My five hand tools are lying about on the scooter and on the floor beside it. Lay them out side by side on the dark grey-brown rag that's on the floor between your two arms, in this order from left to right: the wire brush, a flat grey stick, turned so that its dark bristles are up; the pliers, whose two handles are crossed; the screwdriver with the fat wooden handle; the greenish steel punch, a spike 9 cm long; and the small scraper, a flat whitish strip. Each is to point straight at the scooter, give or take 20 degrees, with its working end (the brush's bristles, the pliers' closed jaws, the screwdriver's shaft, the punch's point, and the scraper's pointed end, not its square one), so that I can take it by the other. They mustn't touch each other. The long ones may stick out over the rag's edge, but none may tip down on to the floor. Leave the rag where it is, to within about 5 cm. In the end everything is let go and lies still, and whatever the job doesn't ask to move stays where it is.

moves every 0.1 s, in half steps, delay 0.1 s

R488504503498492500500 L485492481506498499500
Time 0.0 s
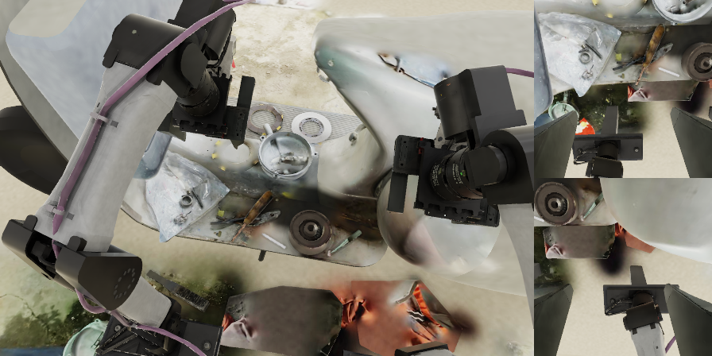C557 R554627324508589546598501482087 L473628358507589545598502482087

R479508507498484500500 L470486464512496497500
R470512512496476499500 L453474446519494495500
R463514516496470499500 L443460438526494496500
R459514517496466499500 L439460437526494496500
R459514517496466499500 L439466439524494498500
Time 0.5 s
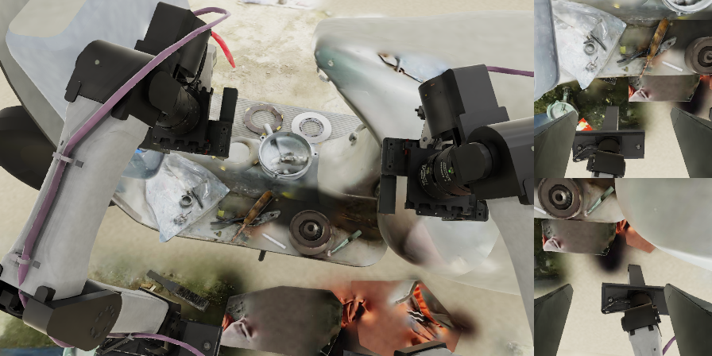C557 R549629326502590543600500495087 L464623346508583555599499487087

R459512517496464499500 L440472441523494500500
R457512517496464499500 L441474438523496502500
R466510513498472500500 L455482453515498502500
R462510514498468500500 L457482451515500502500
R454512516498462500500 L454482448515500502500
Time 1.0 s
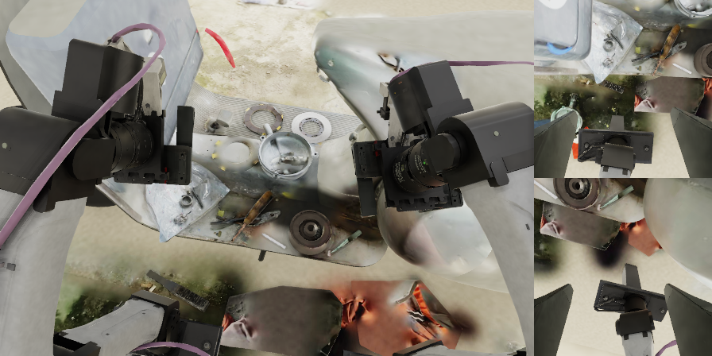C557 R542632329495592540599499514087 L453618335504574568600500494087

R456512515498464499500 L464486453513502503500
R453516518496458499500 L484492471507508502500
R447516519496454499500 L500498485502512501500
R440518523496448499500 L505502497498510500500
R438516524498444499500 L505502497500508500500
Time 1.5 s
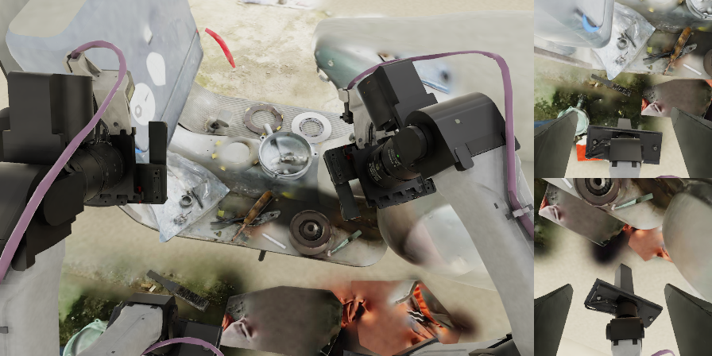C557 R534637331488594532593499537087 L449616331503570571600501495087

R438512526500444500500 L503502497
R438508526500442502500 L503502497
R439504528502442501490
R439504528502442501490
R439506530503440503488
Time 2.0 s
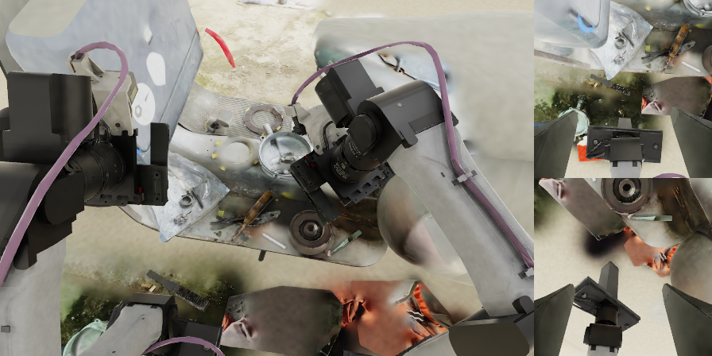C557 R524642335481596521576500565078 L449617331505571571600501492087

R439506530503440503494
R441508529503440503491
R441508529503440503494
R445508528503440503491
R449510527501440504494
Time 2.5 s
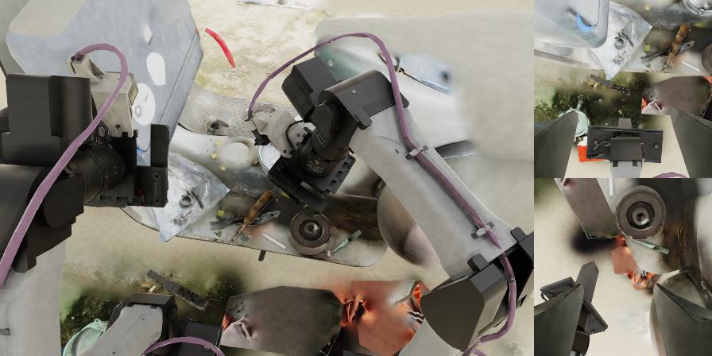C557 R515647340477597511549502587064 L449616330505570571600501492087

R452512524500440502490
R451514525500440502493
R451514525501438504491
R453516526501438504494
R455518526503438503491
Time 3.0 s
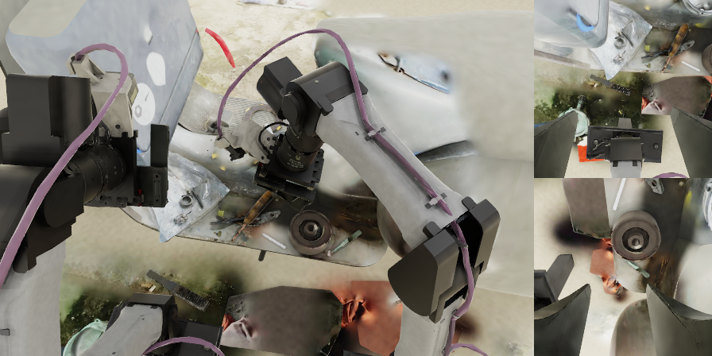C557 R508652345477597499517505598050 L449616330505570571600501492087

R455520528503438503494
R457522525503438503492
R457526527503440505495
R459530527503440505500
R461532526503438505500
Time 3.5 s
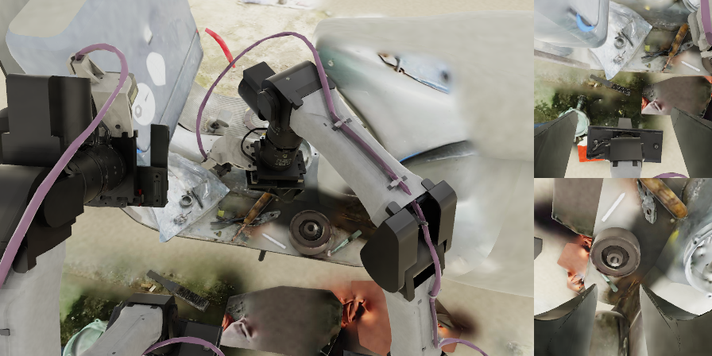C557 R503659350480598491482505598040 L449616330505570571600501492087

R464534528503438505500
R464536530503438505500
R465540532504438507500
R465544534502438508500
R468548535502438510500
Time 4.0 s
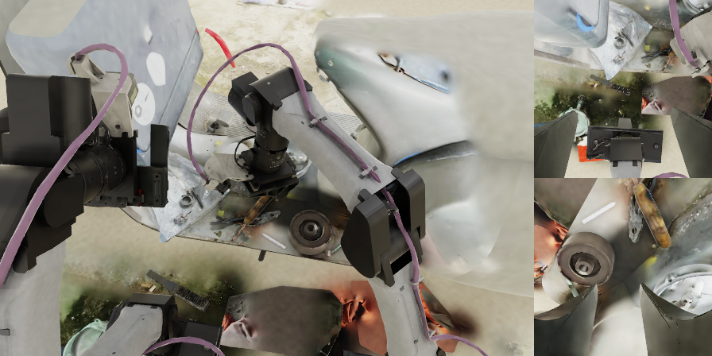C557 R499668356484597485450505586040 L449616330505570571600501492087

R469550539500438510500
R474548535500444510500
R475544533500452510500
R480536528500460510500
R485520524502474510500
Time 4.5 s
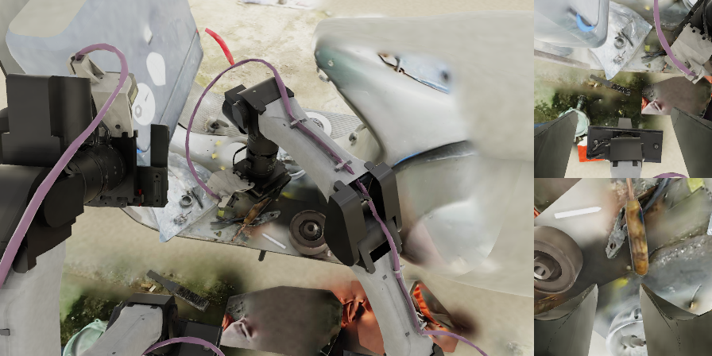C557 R495679360488597478425505566040 L449616330505570571600501492087

R486516518502482510500
R487516516502486508500
R488520511500488506500
R490526509499490504500
R490528509499492504500
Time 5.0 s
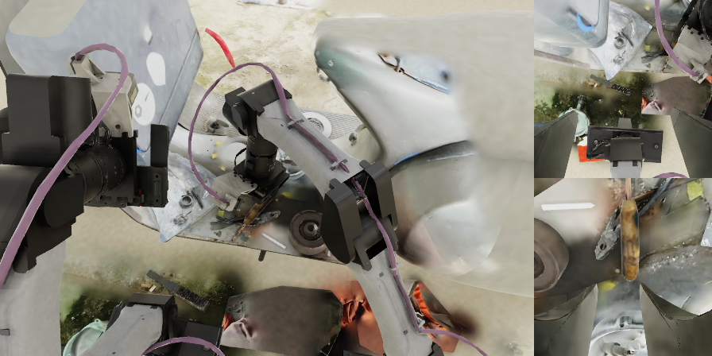C557 R494681363487597479419502558040 L449616330505570571600501492087

R493530506497492505500
R497530503495492503500
R496526501494494501500
R497522503
R497516503
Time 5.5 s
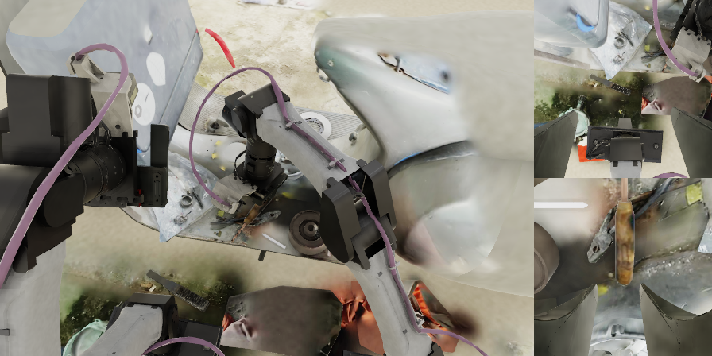C557 R494684363488597477417503556040 L449616330505570571600501492087

R495510503
R495508505
R495508505
R495506503
R497502503
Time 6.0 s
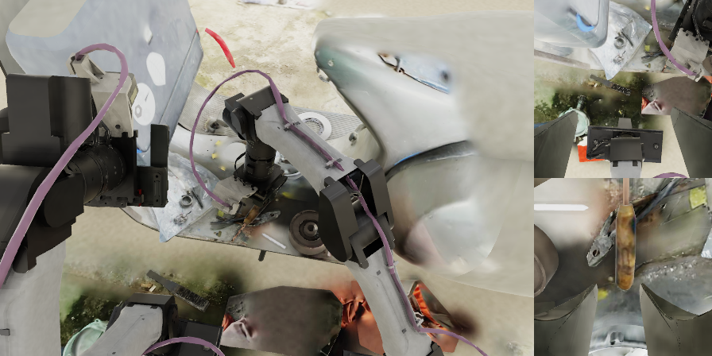C557 R494686363488596476417503555040 L449616330505570571600501492087

R497498503
R497496503
R499496502
R499496502
hold
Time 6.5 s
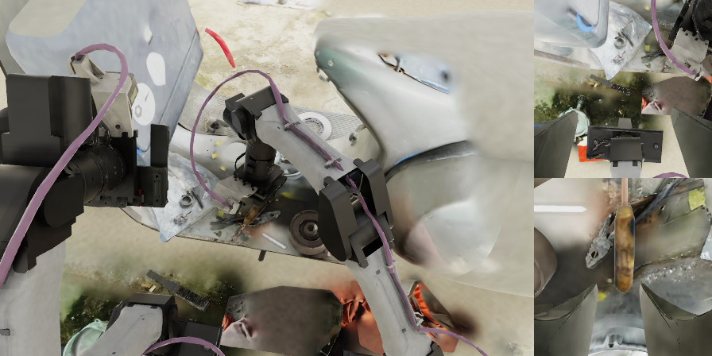C557 R493685363487596476417503555040 L449616330505570571600501492087

hold
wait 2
R499510504
R496520507502502501500
R493532504
R498538492
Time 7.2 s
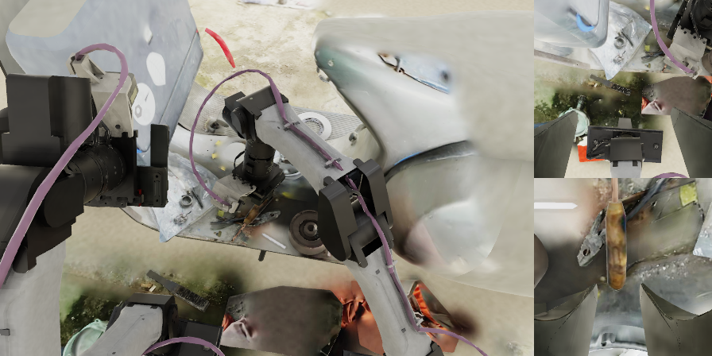C557 R492687366485597479417498555040 L449616330505570571600501492087

R504536483495502495500
R504528483495500495500
R502522483
R502522483
R502524483
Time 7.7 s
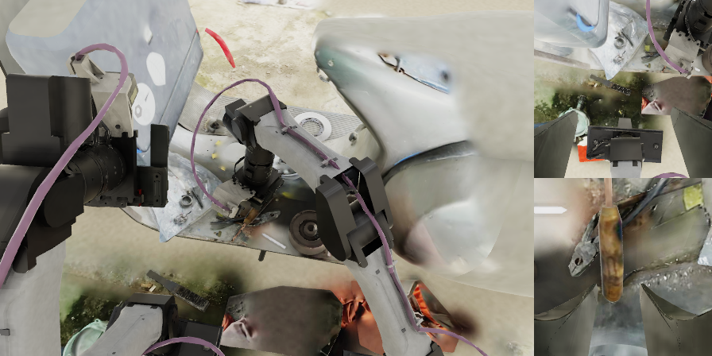C557 R492692365485597479417499555040 L449616330505570571600501492087

R501526481
R501522481
R501516481
R501508481
R500504484
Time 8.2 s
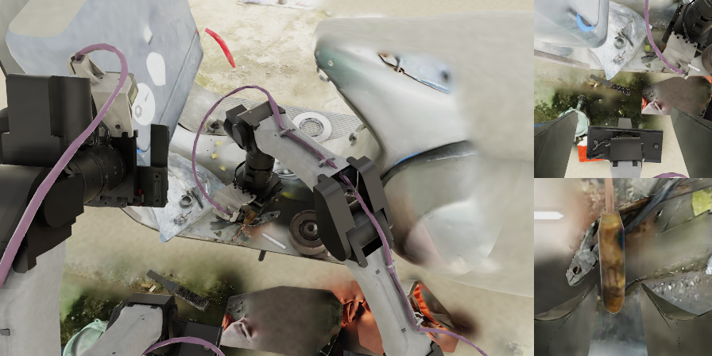C557 R492695365485596478417500555040 L449616330505570571600501492087

R500504484
R500504484
R499500486
R496496493
R498492499
